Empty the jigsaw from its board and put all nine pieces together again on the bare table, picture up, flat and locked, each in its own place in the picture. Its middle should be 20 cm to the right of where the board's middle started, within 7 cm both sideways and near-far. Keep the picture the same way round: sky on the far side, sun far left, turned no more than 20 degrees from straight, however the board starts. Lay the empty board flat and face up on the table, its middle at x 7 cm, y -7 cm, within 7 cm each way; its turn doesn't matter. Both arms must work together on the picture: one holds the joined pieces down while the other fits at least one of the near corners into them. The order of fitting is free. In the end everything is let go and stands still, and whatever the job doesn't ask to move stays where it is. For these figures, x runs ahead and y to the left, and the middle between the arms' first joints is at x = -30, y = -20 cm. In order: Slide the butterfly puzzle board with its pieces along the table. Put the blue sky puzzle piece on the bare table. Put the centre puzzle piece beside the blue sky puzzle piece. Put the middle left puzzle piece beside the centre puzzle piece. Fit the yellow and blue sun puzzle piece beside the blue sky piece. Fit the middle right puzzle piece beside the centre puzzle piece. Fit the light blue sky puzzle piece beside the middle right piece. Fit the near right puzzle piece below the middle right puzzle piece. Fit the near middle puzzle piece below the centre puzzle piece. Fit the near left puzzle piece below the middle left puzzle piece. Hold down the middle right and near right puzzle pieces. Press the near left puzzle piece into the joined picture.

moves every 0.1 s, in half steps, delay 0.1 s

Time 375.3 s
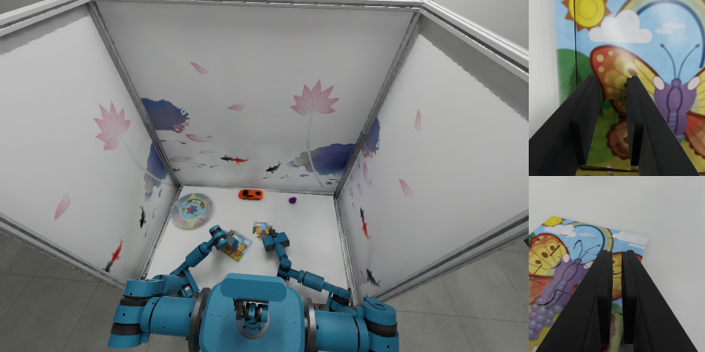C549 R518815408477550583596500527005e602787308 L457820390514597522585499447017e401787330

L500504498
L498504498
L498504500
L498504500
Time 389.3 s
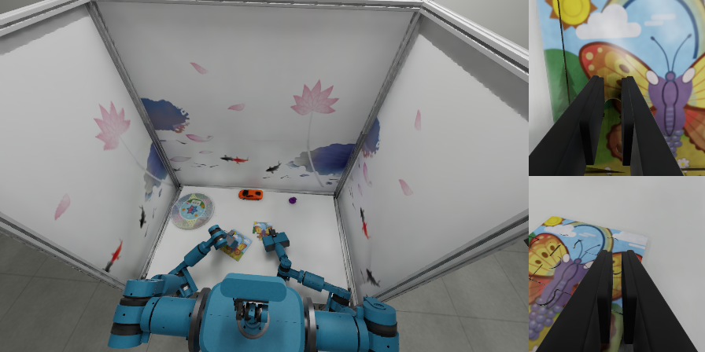C549 R518815408477550583596500527005e602787308 L458820390516596521581499442010e399787331

hold
hold
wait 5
L498500500500500500510
L498500500500500500510
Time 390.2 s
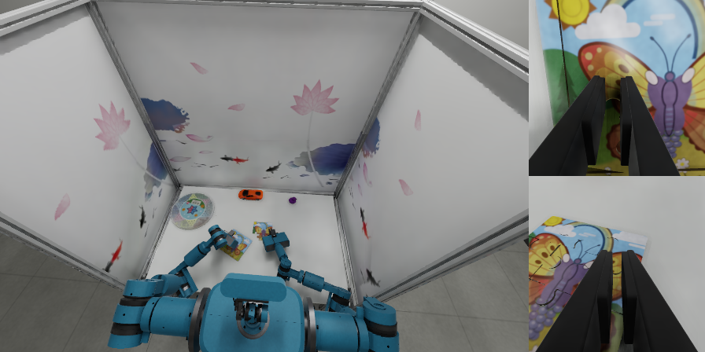C549 R518815408477550583596500527005e602787308 L457820391516596521581499442014e399787331

L500502500500500500505
hold
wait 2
L502492500
L506486500
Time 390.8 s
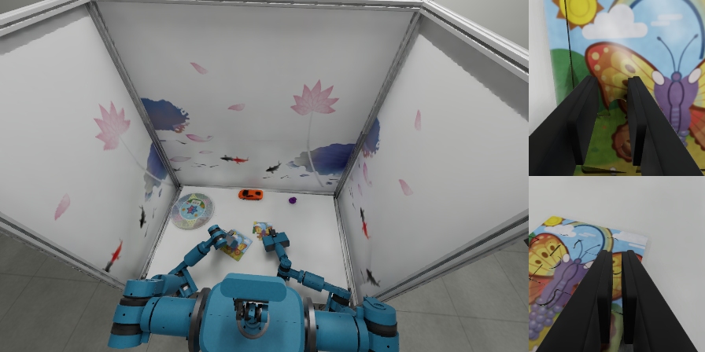C549 R518815408477550583596500527005e602787308 L457820390515597521581500442019e400786331

L506486504500500500524
L505488508500500500524
L500494506502500500512
hold
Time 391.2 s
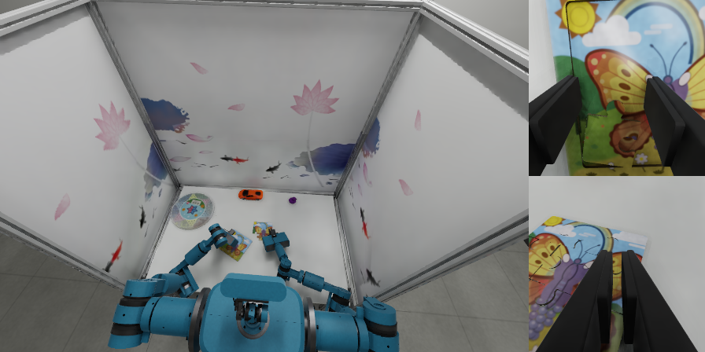C549 R518815408477550583596500527005e602787308 L458818391515597521581500442043e401786332

hold
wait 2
L500500498500500500473
L500500496500500500473
L500502496500500500485
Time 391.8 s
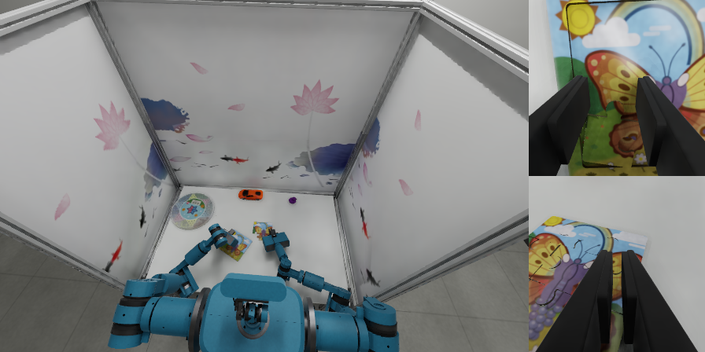C549 R518815408477550583596500527005e602787308 L458818391516596521581500442020e401786332

L500502496
L500502496
L500502496
L498502496
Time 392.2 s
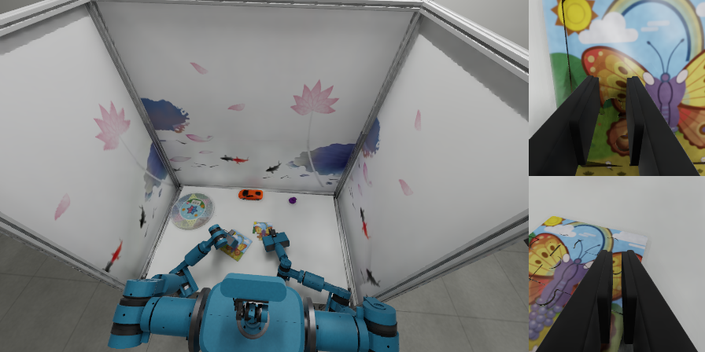C549 R518815408477550583596500527005e602787308 L458818390516596521581500441017e400786331

L498502496
L500502498
L498504500
L498504500
L498504500
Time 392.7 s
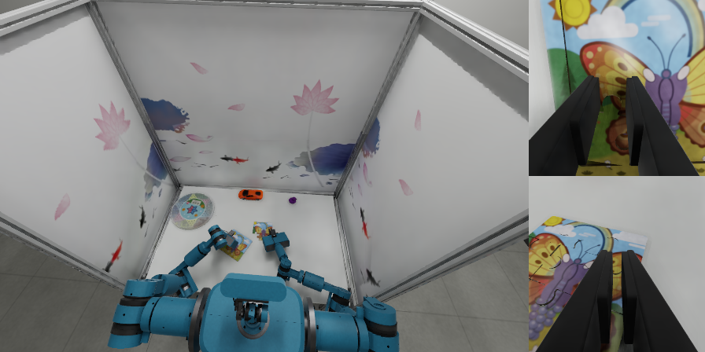C549 R518815408477550583596500527005e602787308 L458819390516596521581500442017e400787331

hold
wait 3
L500502500
L498504500
hold
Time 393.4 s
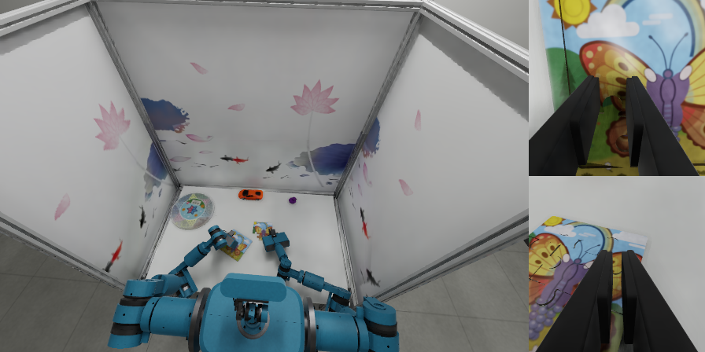C549 R518815408477550583596500527005e602787308 L457820390516596521581500441017e399787330

L500502500
L500504500
L500504500
L500504500
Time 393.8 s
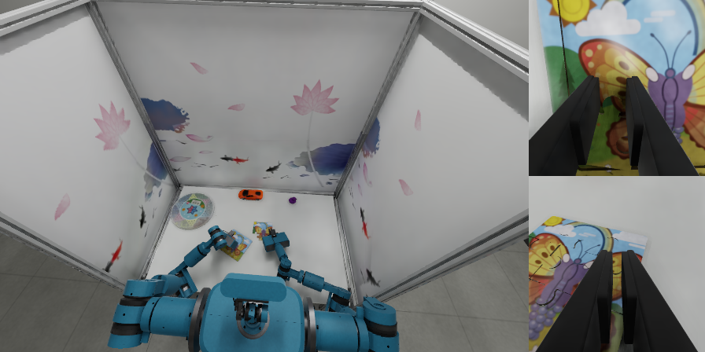C549 R518815408477550583596500527005e602787308 L457820390516596521581500441017e399787330

hold
hold
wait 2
L500500500500500500490
L500500500500500500490
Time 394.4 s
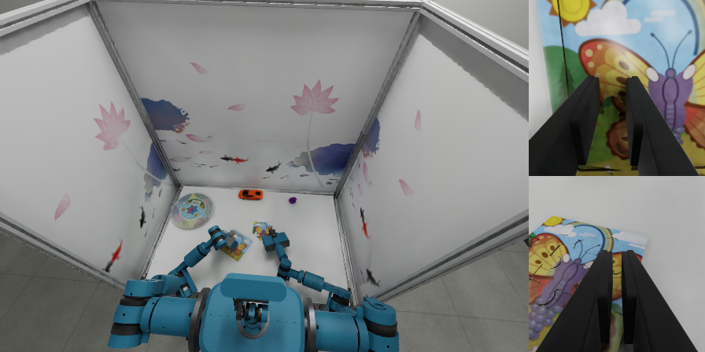C549 R518815408477550583596500527005e602787308 L458820390516596522581500441010e399787330

hold
hold
hold
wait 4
L500502500500500500509
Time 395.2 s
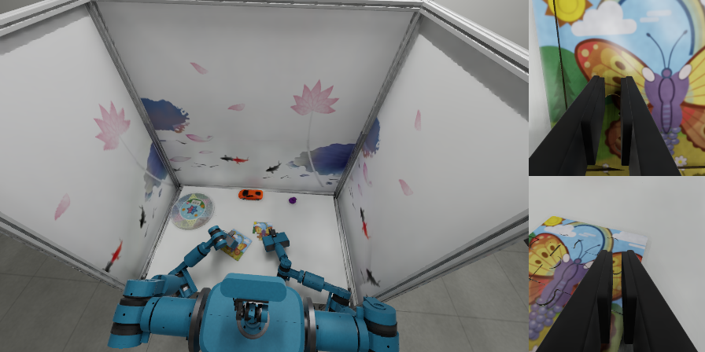C549 R518815408477550583596500527005e602787308 L458820390516596522581500441010e399787330

L500502500500500500509
L500500500498500500505
hold
hold
